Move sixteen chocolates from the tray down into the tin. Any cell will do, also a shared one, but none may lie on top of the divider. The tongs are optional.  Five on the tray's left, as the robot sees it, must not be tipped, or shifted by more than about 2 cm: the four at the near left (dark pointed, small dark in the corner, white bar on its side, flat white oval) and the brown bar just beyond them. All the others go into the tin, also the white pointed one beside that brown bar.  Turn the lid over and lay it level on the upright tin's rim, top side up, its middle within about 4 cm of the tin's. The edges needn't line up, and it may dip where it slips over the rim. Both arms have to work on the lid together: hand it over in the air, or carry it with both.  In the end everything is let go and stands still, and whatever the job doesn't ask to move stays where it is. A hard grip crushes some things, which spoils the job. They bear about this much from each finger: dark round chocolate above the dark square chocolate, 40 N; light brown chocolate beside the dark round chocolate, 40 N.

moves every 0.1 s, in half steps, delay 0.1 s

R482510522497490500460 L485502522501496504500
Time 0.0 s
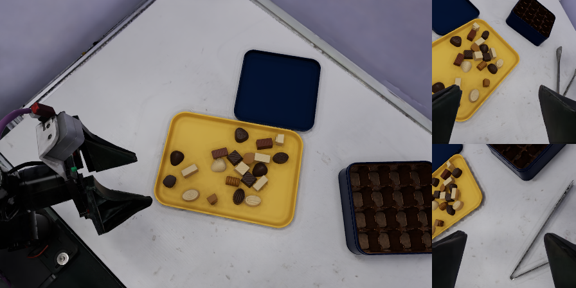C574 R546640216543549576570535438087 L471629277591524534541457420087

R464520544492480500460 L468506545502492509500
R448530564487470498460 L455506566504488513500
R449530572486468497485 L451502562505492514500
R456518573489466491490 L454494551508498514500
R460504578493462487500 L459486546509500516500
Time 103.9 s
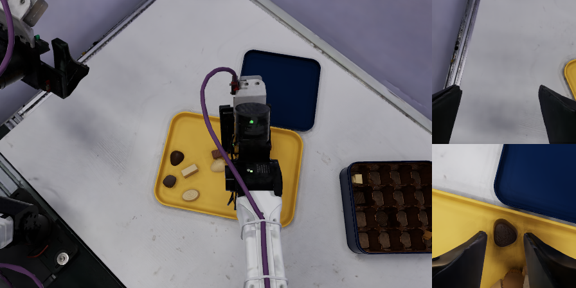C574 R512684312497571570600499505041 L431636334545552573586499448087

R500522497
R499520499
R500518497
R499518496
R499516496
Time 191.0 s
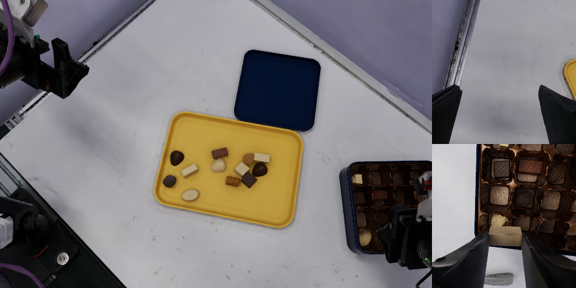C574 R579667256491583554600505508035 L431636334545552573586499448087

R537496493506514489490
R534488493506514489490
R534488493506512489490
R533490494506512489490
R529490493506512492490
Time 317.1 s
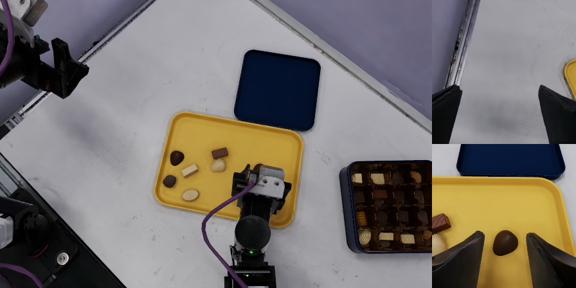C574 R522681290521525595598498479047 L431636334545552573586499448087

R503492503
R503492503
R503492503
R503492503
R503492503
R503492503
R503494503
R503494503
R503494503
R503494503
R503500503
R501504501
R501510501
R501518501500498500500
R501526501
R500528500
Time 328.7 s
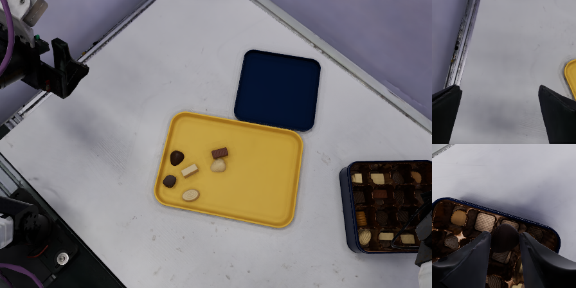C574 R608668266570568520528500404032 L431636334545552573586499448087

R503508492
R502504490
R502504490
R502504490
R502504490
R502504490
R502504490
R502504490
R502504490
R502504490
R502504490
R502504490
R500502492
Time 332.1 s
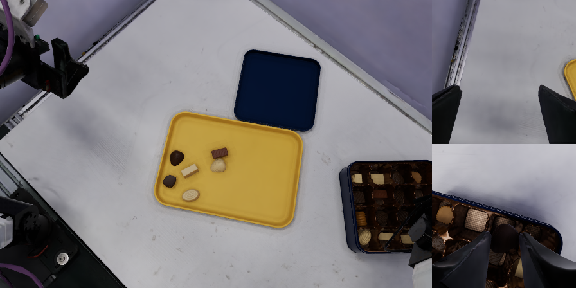C574 R607675264569571518528497404032 L431636334545552573586499448087

R504510507503502494500
R505508506503502494500
R505504506503502494500
R504500507
R503498506
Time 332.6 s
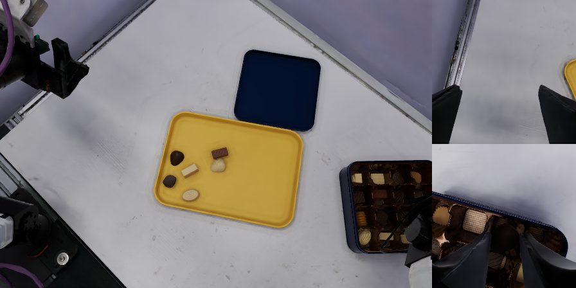C574 R607677264569570518528498404032 L431636334545552573586499448087

R504496504
R503498503
R501498504
R501496504
R503496503
R503496506
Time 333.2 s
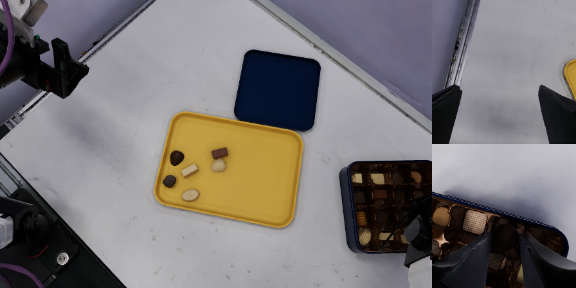C574 R607677264569570518527498404032 L431636334545552573586499448087

R503496506
R503496503
R503496506
R503496506
R503496506
R503494506
R501494504
R501494504
R501496504
R501496504
R501496504
R501496504
R501496504
R500496503
R501496504
R500496506
R500496503501500499514
R500496503501500499506
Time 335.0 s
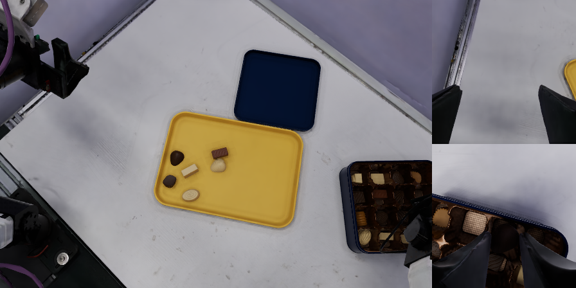C574 R607677264570570518527498404033 L431636334545552573586499448087

R500496503
R500496503501500499495
R500496503
R500496503
R501496504
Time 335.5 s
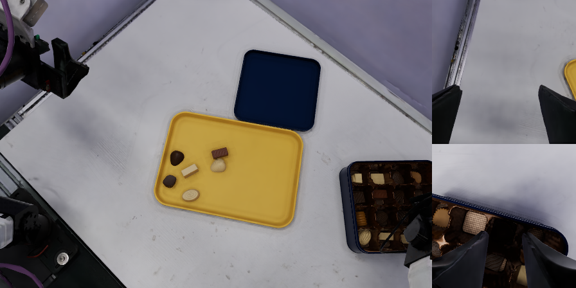C574 R608677264570569518527498404038 L431636334545552573586499448087

R500468506506500495500
R501438507512500492500
R503410506516500488500
R504382504520500487500
R497358506520500487500
R491344508518500487500
R467358514513498491500
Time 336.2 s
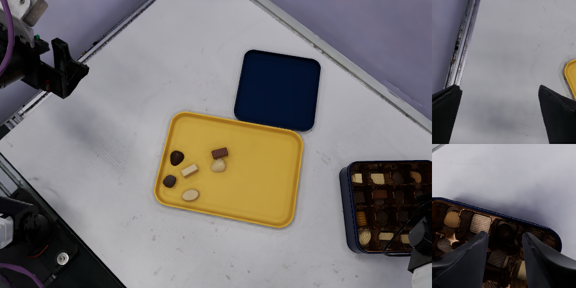C574 R608670265572566521527501404038 L431636334545552573586499448087

R446376515509496492500
R416406518506490492508
R400426522506484492508
R397440519506480492506
R404450517509480489500
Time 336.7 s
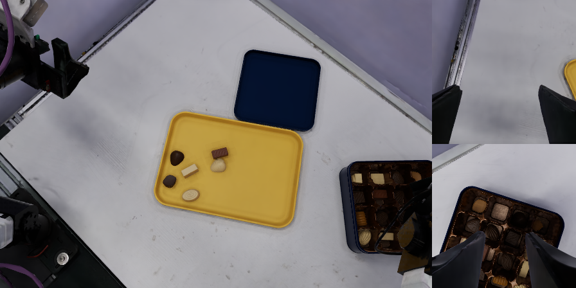C574 R597657269573563527533502406045 L431636334545552573586499448087

R413452521511478485500
R414452525512476483500
R414446531513474482500
R415442532516472482500
R415442532516470482500
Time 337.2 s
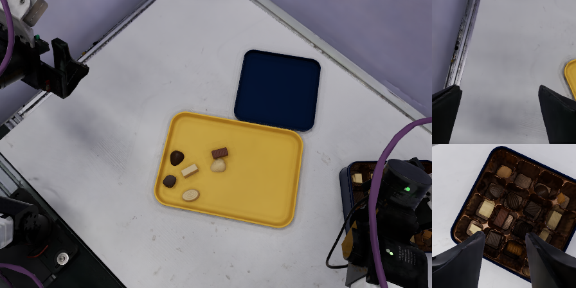C574 R579658272570561537546501411045 L431636334545552573586499448087

R417444531516470482500
R415446532518468481500
R412452532519466482500
R411456533519466482500
R411456536520464484500
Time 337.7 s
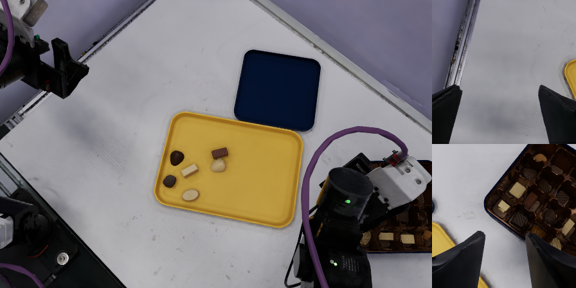C574 R563658276566554552562500422045 L431636334545552573586499448087

R409458537522464485500
R407462537522462485500
R404464537522460488500
R402464539523460490500
R402466539523460490500
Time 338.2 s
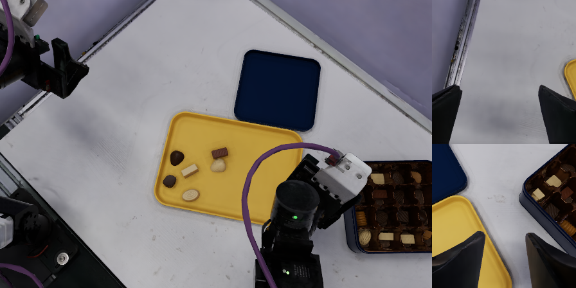C574 R546661280558547566576498435045 L431636334545552573586499448087

R402466539526460490500
R401466540526460490500
R401468540526460493500
R401472540526460493500
R399482538523462492500
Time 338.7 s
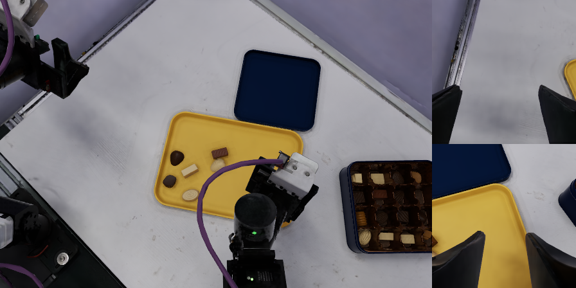C574 R530663285545539580588498452045 L431636334545552573586499448087

R398494537519464494500
R395504537517464495500
R395512534514466495500
R397514530514466495500
R407520529516470496500
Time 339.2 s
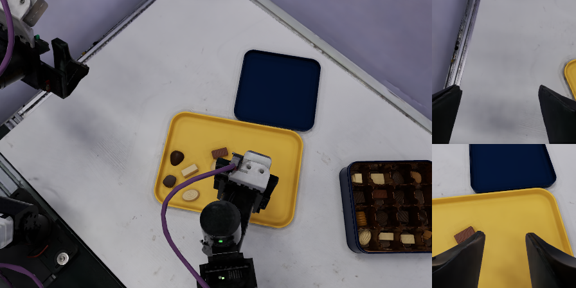C574 R513665290531531590595499468045 L431636334545552573586499448087

R417526525516472496500
R444516519511478498500
R458518514510482499500
R466512513510484499500
R470508512511486500500
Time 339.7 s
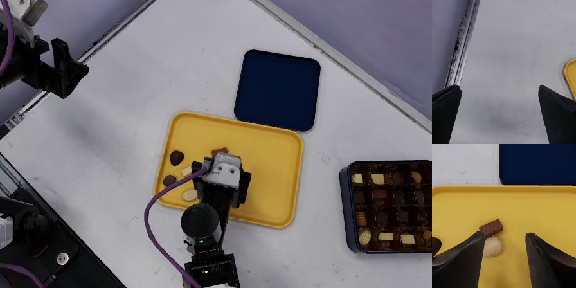C574 R504672292522527594597498478045 L431636334545552573586499448087

R470518509507488499500
R473518506506488500500
R474508507506490500500
R476508506506490500500
R477506505506490500500
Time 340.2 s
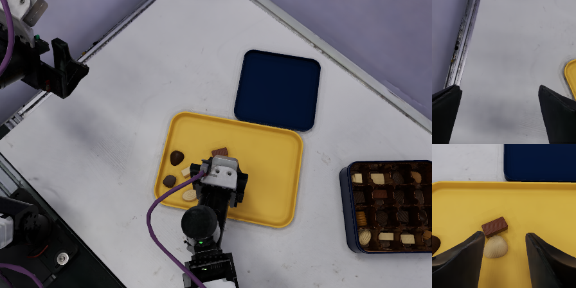C574 R502677293520526595598499479045 L431636334545552573586499448087

R477506505504490499500
R479508503504490499500
R479508503504490499500
R479508503504490499500
R477508502503490500500
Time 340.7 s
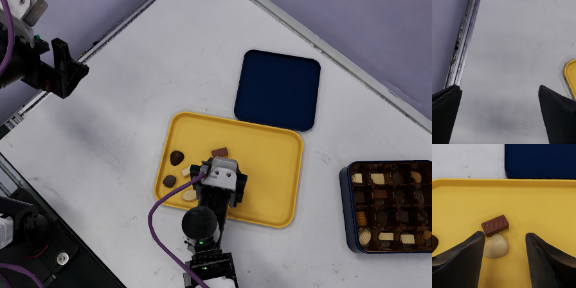C574 R502679293520525595598499479045 L431636334545552573586499448087

R479504503503490500500
R479498503503490500500
R479496503503490500500
R477496502503490500500
R477496502503492500500
R479496503503492500500
R479496503503492500500
R481496504503492500500
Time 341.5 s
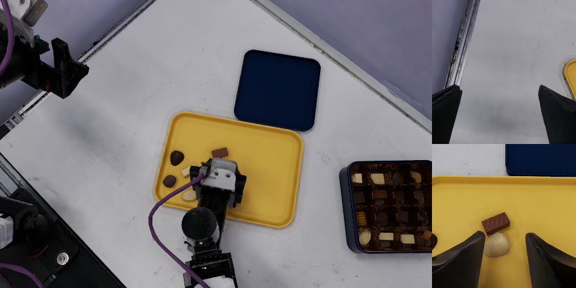C574 R502681293520525595598499480045 L431636334545552573586499448087

R483496502503492500500
R481496504503492500500
R481496504503492500500
R481496504503492500500
R481496504503492500500
R481496504503492500500
R483496502503492500500
R486496502501494499500
R493498501
hold
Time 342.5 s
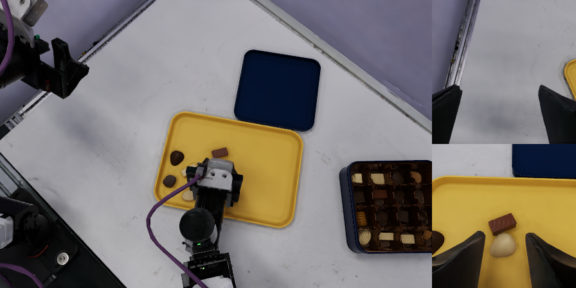C574 R500680294517524596598499482045 L431636334545552573586499448087

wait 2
R499504499
R497510497500502500500
R499514496
R500518494
R503518494
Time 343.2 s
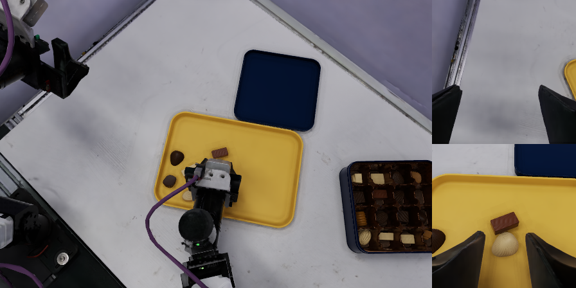C574 R499682294517524596599499483045 L431636334545552573586499448087

R506516497
R504516499
R504516499
R506514500
R506512500
